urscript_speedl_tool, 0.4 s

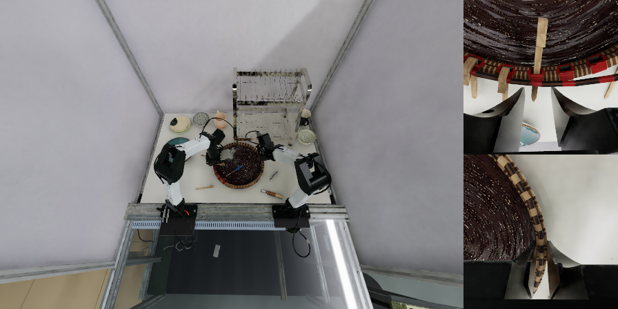R 174 933 516, -9 85 52, 98 -2 20, 14. L -141 921 478, 12 99 -1, 1 -1 -100, 36. Camera 979, -2 87 50, 100 2 0

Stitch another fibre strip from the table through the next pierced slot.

speedl(in_tool([0.000, 0.000, 0.000, 0.00, 0.00, 0.00]), a=5) # right
rq_move(255) # right
speedl(in_tool([0.001, 0.000, 0.000, 0.00, 0.00, 0.01]), a=5) # left
rq_move(153) # left
